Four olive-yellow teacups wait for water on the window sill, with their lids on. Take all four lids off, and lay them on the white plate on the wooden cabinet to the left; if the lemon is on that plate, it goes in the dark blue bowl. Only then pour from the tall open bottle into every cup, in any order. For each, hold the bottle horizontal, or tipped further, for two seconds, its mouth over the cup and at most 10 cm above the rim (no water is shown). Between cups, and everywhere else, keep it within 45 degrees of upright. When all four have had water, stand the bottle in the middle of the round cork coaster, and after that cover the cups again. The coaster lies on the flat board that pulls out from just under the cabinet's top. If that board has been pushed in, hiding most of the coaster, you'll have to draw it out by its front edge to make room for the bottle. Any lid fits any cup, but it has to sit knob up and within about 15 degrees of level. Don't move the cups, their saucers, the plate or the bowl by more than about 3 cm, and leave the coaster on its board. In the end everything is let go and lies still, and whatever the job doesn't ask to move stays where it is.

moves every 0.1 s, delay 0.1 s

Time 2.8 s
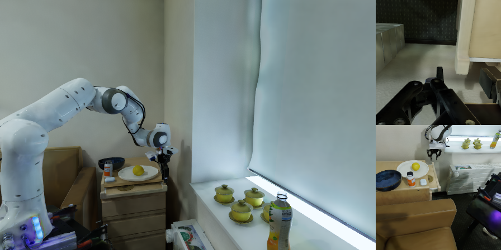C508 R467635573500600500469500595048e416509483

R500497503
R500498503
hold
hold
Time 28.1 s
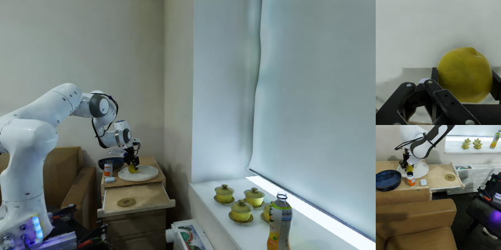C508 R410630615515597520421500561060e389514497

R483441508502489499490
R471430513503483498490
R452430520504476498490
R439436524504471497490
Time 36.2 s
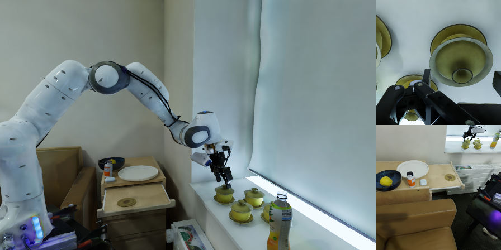C508 R545610491525597508462502592077e434491445

R498504504
R498504504
R499503504
R499502503
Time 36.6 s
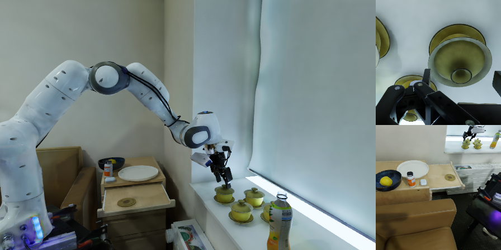C508 R545610492524597509462501592077e435491445

hold
hold
hold
hold
R502500499500500500460
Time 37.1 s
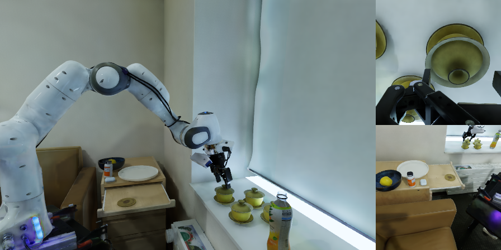C508 R545611492524597510461500592077e435492446

R503501498500500501460
R504502498500500501460
R503502497500500501460
R502502497500500501460
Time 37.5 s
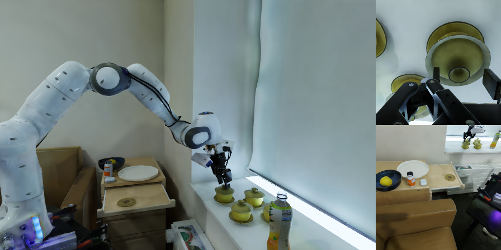C508 R545611493524596510461500592051e435492446

R500501497500500501460
R500501498500500501462
R499500498500500501471
R499500499500500501472
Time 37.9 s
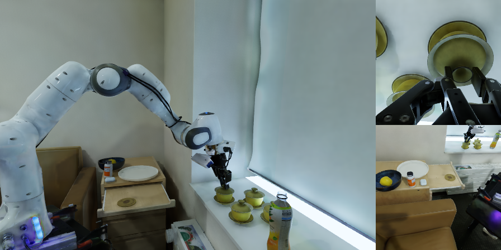C508 R546611492524596510461500592028e435493446

R499500499500500501472
R499500499499500501472
hold
hold
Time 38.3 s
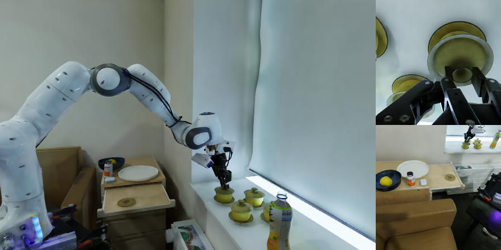C508 R546611492524597510461500592028e436493445

hold
hold
R500494500
R500487500
R496475504
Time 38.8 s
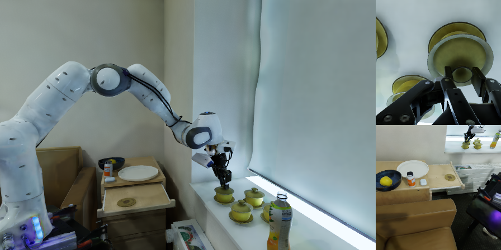C508 R546611492523597510461500592028e435492445

R491465507500499500490
R474464520500497500490
R459467531499495500490
R439478545499492500490
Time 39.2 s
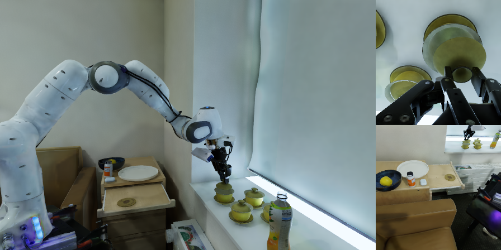C508 R545604496523597511460499592028e433490446

R424488554499490500490
R416495558498489499490
R415498558499489498490
R417500556499489497490
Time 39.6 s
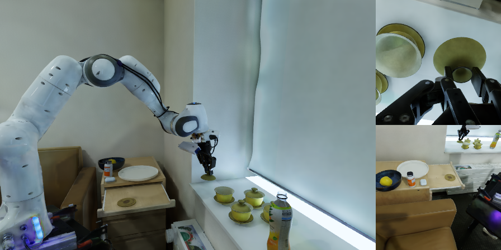C508 R526602515520597514448498586028e426484450

R419500555500488497490
R421500555500488497490
R423500556501487497490
R424501557501487497490
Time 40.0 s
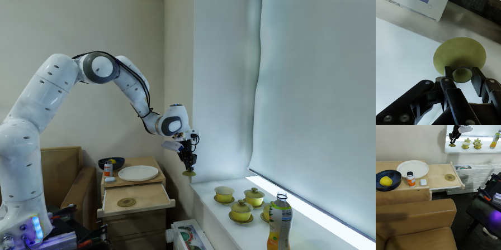C508 R503604535517597516436499577028e419481456

R426502557501486497490
R427502558501486497490
R429503560501486497490
R430506562501486497490
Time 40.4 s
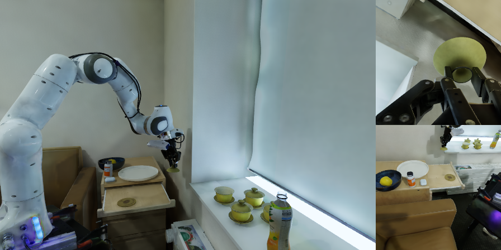C508 R480605555514597518423499564028e413480463

R432508565502485498490
R434510569502485498490
R436511571502486498490
R437512572501486498490
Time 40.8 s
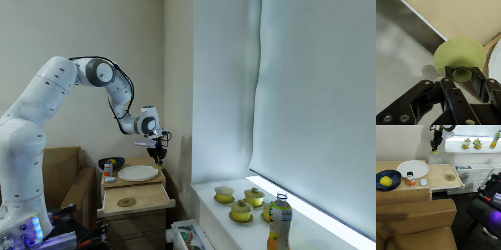C508 R457607574511597522413499550028e408483470

R437513572500487498490
R436513573500488498490
R437513574500488498490
R438515574500489498490
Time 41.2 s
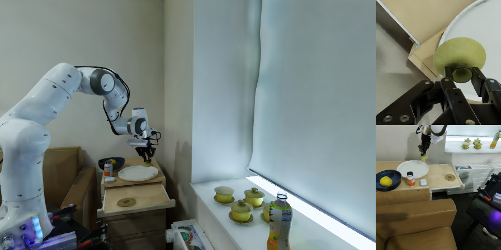C508 R436610594507597524406498535028e404491480

R439517574501490498490
R447523568501492498490
R453528562501493498490
R469535547501495498490
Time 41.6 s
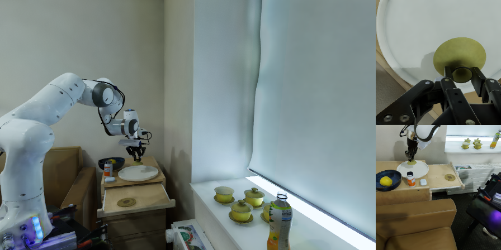C508 R416614613504597524403498523028e398503490

R482539535501497498490
R495535523501499497490
R501528515501499497490
R503519511501500497490
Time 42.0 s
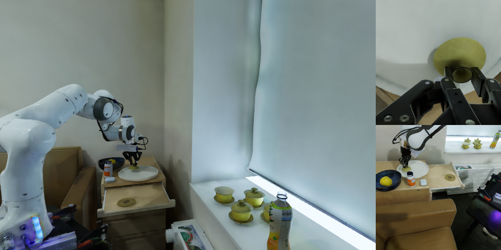C508 R409625621503597524402498520028e395516496

R502512509501499497490
R500505508501499497490
R499502506501499497490
R498502504500499497490
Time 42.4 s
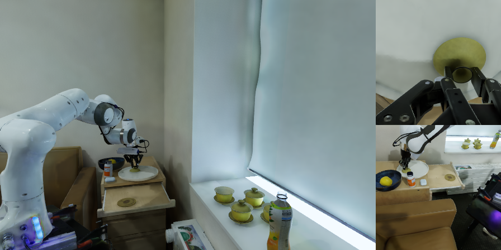C508 R410629623503597525402497520028e395522498

R498502503500499497490
R498502502500499497490
R498502502500499497490
R498502502
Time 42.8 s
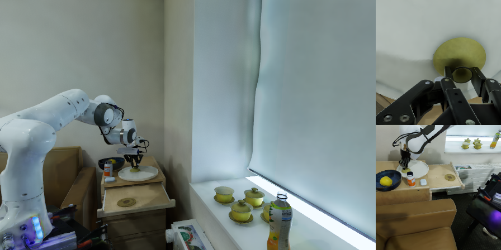C508 R410629623503597525402498520028e394522498

R499502501
hold
hold
R501502499
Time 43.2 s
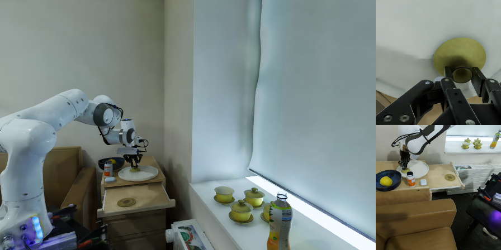C508 R410629624505597525402500518028e393522498

R501502499
R501502499
R501502499
R501502499
hold
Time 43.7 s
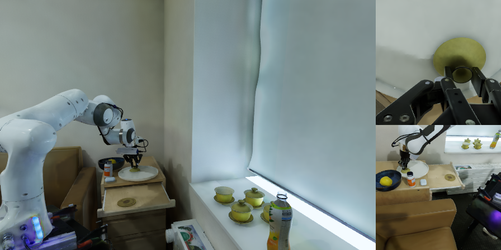C508 R410629624505597525402500519028e393522498

hold
R501501499500500500540
R501501499500500500540
R501501499500500500540
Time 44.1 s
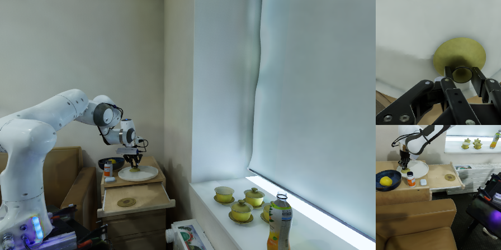C508 R410629624505597525402500520032e393522498

R499498501501500500540
R498486503501500500540
R499479504501500500532
R504469497501500500524
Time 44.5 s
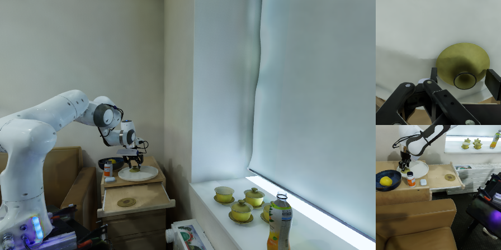C508 R411631623505597524402501520065e393523498

R510462489501501500515
R526462470500504501507
R540464451500506501500
R555470432500508501500
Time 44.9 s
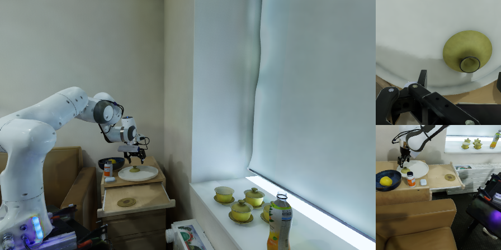C508 R415624623507596526402501522085e395518496

R561475420499510501500
R562478412499511501500
R559479410499512501500
R556479410500513501500
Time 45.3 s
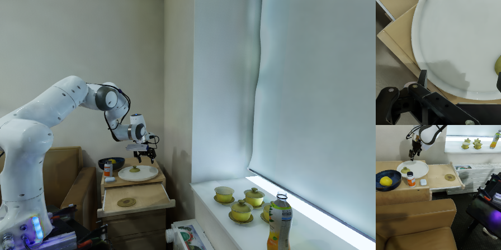C508 R437619606511596525405502532085e403504488

R554479411501514502500
R553479413501515502500
R554479415502515502500
R555479418502515501500
